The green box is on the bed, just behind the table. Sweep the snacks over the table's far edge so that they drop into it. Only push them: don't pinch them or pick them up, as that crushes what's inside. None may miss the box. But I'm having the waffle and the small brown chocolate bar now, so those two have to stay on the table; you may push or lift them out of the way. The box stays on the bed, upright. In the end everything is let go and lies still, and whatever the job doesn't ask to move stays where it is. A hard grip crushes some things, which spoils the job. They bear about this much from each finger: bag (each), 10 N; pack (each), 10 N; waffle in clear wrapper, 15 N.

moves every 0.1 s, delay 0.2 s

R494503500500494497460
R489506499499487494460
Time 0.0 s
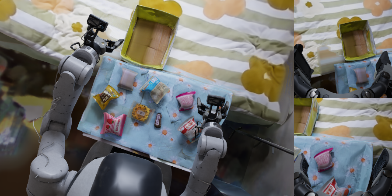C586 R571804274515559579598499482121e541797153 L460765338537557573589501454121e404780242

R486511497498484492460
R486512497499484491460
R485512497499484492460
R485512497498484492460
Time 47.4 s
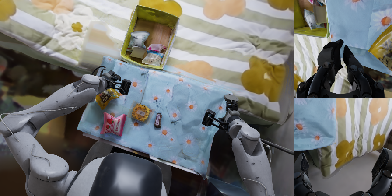C586 R583809267489581558519445581120e601740153 L459836300536588530468542415000e371763239

L477503470499508501500
L477502471500508501500
L477502471500507501500
L477502470499508501500
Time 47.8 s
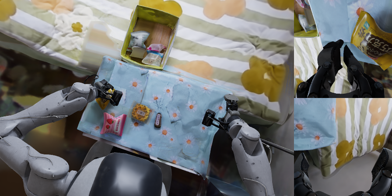C586 R583809267489581558519445581120e601740153 L450836289539588526459543419000e361754234

L478502471499508500500
L477502471500507500500
L477503471499507501500
L480502474499507501500
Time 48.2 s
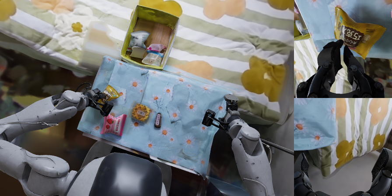C586 R583809267489581558519445581120e601740153 L442836279542588522451543424000e354743230

L486501482500505501500
L488502484499504501500
L490501486499503500500
L491501488500503500500
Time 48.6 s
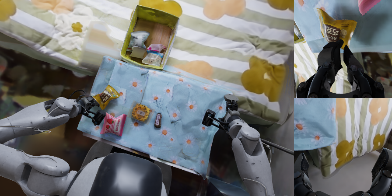C586 R583809267489581558519445581120e601740153 L435837270543588518444542428000e351733229

L493501489
L494501491499502500500
L495501492
L495501494500502500500
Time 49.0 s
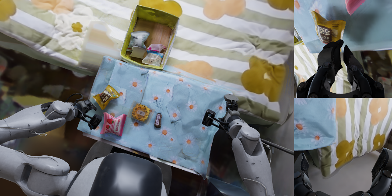C586 R583809267489581558519445581120e601740153 L432837266544588517442542430000e350729228

L495501492
L495501493
L498501495
L499500497
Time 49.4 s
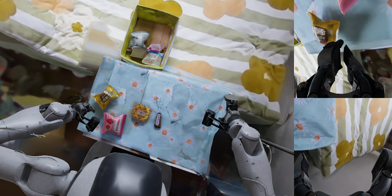C586 R583809267489581558519445581120e601740153 L430837263544588516440542432000e350726228

L500500499
hold
hold
hold
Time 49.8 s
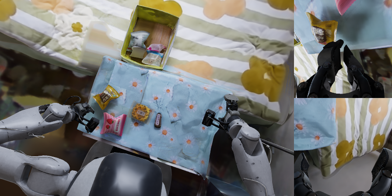C586 R583809267489581558519445581120e601740153 L429837263544588516440542432000e350726228

L501514499500501500500
L501527499
L501534497
L501535497
L505531502
L509527506
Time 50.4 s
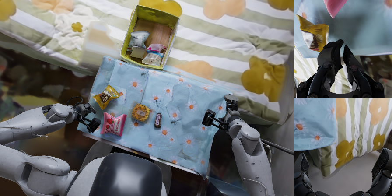C586 R583809267489581558519445581120e601740153 L429847263544588515439542433000e351735227

L518515516
L524505522
L528498528
L527497529
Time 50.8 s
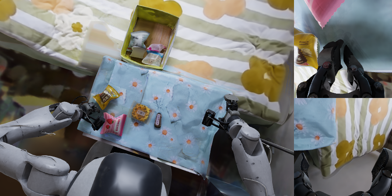C586 R583809267489581558519445581120e601740153 L434857265544589514439541432000e354747228

L527497528501499500500
L527498528
L527498528
L526498528
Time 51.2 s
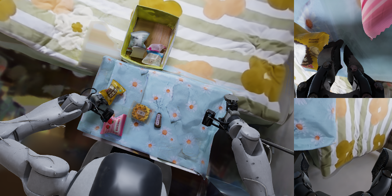C586 R583809267489581558519445581120e601740153 L444857275543589514439540432000e360756231

L526497528
L527497528
L527498528
L526499526
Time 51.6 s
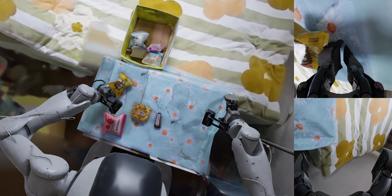C586 R583809267489581558519445581120e601740153 L454856285543589515439541432000e368763236

L526499526
L526499526500501499500
L526498526e526500523
L525498526501501500500e527498524
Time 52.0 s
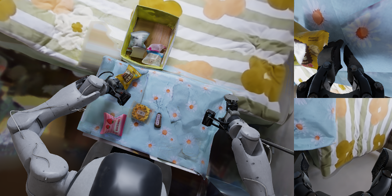C586 R583809267489581558519445581120e601740153 L464856295544589515439541432000e378768242

L525498527501502500500
L526498526
L525499526501502500500
L526499525
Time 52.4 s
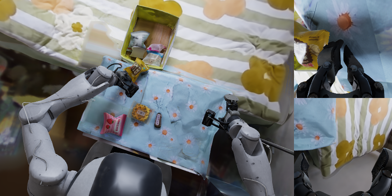C586 R583809267489581558519445581120e601740153 L474856305545588514438542433000e390768250

L526499526502501499500
L527498526503500498500e533492516
L526498525504500498500e532492513
L525498525505500498500
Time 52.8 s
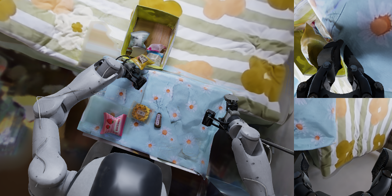C586 R583809267489581558519445581120e601740153 L485856315546588514438543435000e403768256

L525497523505500497500
L525496522505500496500
L508478508503500498500
L490462492
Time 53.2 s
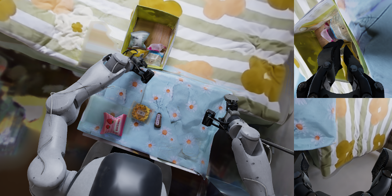C586 R583809267489581558519445581120e601740153 L495856324550584520440550438000e413766259

L483453488
L483455485
L492473491
L498491498
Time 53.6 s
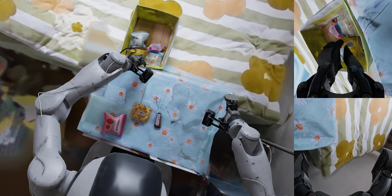C586 R583809267489581558519445581120e601740153 L492842322550584521440551439000e404764259

hold
hold
hold
L496500488498496501500
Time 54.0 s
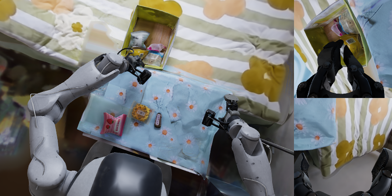C586 R583809267489581558519445581120e601740153 L490837320551584521440552439000e398763258

L493500477496493502500
L492500468495493502500
L491499467496492503500e483503490
L491499466496492503500e483500492
L491500466496493503500
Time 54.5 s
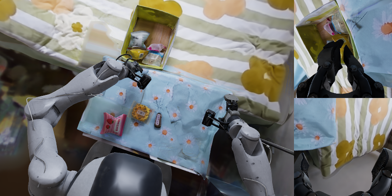C586 R583809267489581558519445581120e601740153 L487837311545586522445547431000e394766254

L491501466495492503500
L491500466495491503500
L492499467496492502500e489498495
L492500467496492502500e489496497
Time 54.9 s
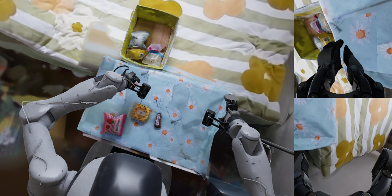C586 R583809267489581558519445581120e601740153 L483837298538590522452539421000e388767250

L489500467496493504500
L491500465495492503500
L491501465495492503500
L491500467495492503500
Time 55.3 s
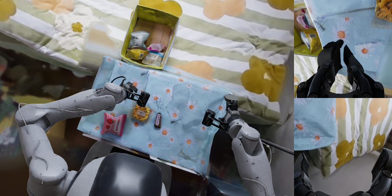C586 R583809267489581558519445581120e601740153 L479837285532593521461533414000e385768247

L491500467495492503500
L491500467496492503500
L491500466496492503500
L491500465495492503500
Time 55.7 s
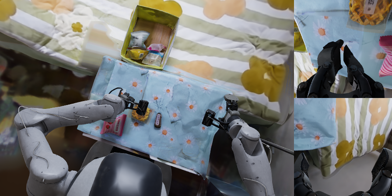C586 R583809267489581558519445581120e601740153 L475837272525595518471525408000e382770243

L491500465495492503500
L492500465495492503500e497500498
L492501464495492503500e498498501
L490500467496493503500
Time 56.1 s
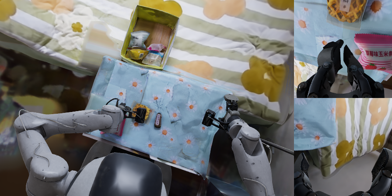C586 R583809267489581558519445581120e601740153 L471837258518597515483518403000e381772239

L491500467495493503500
L490500466495492503500
L492500465495492503500e501498503
L492500464495492503500e503490517
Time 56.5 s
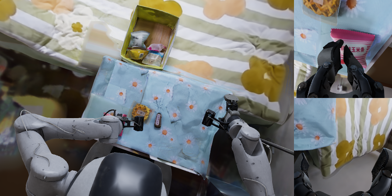C586 R583809267489581558519445581120e601740153 L466837245512599511495511401000e381772239

L491499469496494503500
L491499474497495503500
L494500481498496502500e506491516
L495500486498497502500e506492514
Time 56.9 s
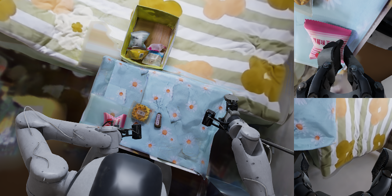C586 R583809267489581558519445581120e601740153 L463837231507600505507504400000e381770242

L495499487498497502500
L496499488499497501500
L498500489499498501500e506495510
L498500490499498501500e508493513
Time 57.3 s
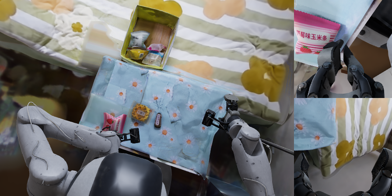C586 R583809267489581558519445581120e601740153 L460837225504600502513502401000e383768246

L499499494
L499499493499499500500
L499500493499498501500e507494510
L499500492e510492514
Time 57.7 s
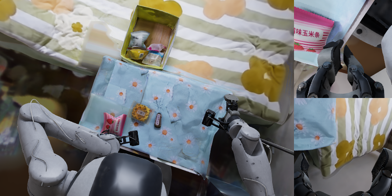C586 R583809267489581558519445581120e601740153 L459837221503600501516501401000e385766249

L500499497
hold
hold
hold
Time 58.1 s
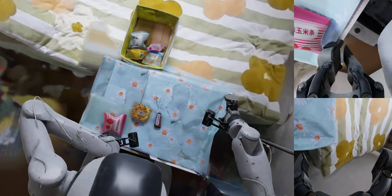C586 R583809267489581558519445581120e601740153 L459837219502600500517500402000e387765251

hold
L502514501502498495500
L503528501505496490500
L496537499506495490500
L495537497506496490500
L493533504507497493500
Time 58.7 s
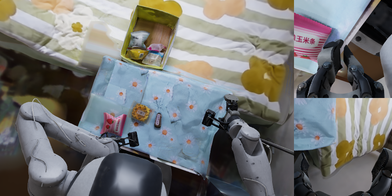C586 R583809267489581558519445581120e601740153 L461844220513599506521503402000e383766249

L492528512508497496500
L491516522509501499500
L488506527509505503500
L489501529511510504500
